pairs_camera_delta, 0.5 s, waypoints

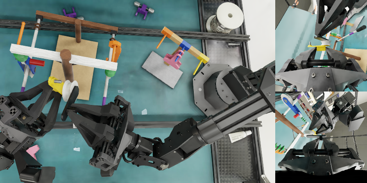R -117 42 467, -82 -48 -30, -16 71 -69, 12. L -167 -4 484, 65 -74 20, 6 30 95, 35. Camera 758, 22 -22 -95

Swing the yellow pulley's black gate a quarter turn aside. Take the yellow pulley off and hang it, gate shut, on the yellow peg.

R: position x=-1 y=-17 z=-13 rotation rx=-23.8 ry=-2.1 rz=+3.0 grip=-6 | L: position x=-1 y=+0 z=+1 rotation rx=-0.1 ry=-0.1 rz=+0.0 grip=-12
